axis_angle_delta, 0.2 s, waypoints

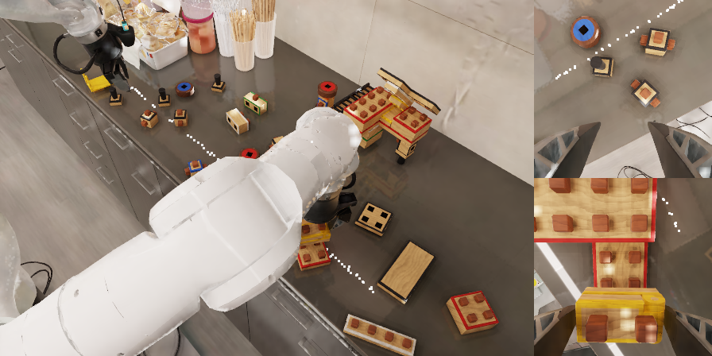R 504 -186 73, 0 0 -100, 87 -50 0, 63. L 450 409 130, 26 1 -97, -46 -88 -13, 43. Camera 133 -458 807, 42 46 -78, 74 -67 0

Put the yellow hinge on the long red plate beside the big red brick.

right position: 1.0 2.0 0.5; rotation: -0.16 0.14 0.98 0.9; gripper: 2.1
left position: 0.0 0.0 0.0; gripper: 4.4
